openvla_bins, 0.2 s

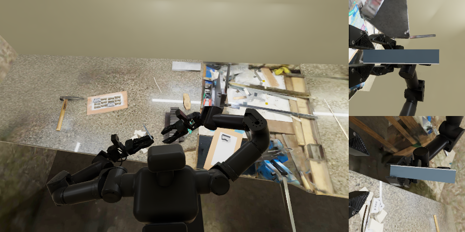R -68 134 1144, -83 48 27, -17 -69 70, 62. L -140 143 1125, 94 -34 -6, 18 63 -75, 25. Camera 1289, -2 -47 -88

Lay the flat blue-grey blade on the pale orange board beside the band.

96 115 104 115 110 147 154 128 128 128 128 128 128 0
